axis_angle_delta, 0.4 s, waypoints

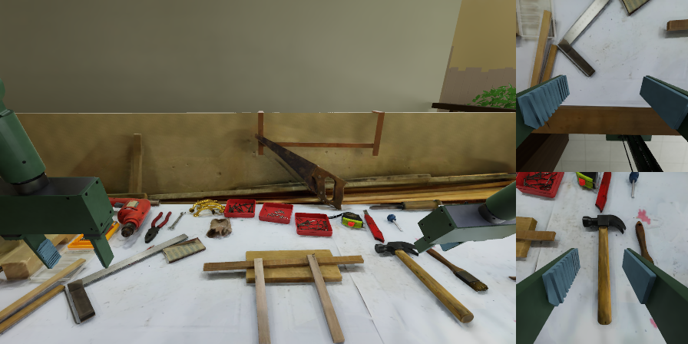R 577 -381 105, 58 6 -82, 10 -99 0, 51. L 469 300 160, 25 0 -97, 0 -100 0, 86. Base. Camera 125 0 428, 95 0 -32, 0 -100 0

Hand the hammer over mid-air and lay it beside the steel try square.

right position: 0.9 -1.0 -3.1; rotation: 0.48 0.31 -0.82 0.2; gripper: 5.1
left position: 0.0 0.0 0.0; rotation: -0.22 -0.82 -0.52 0.1; gripper: 8.6
base: 0.0 0.0 0.0
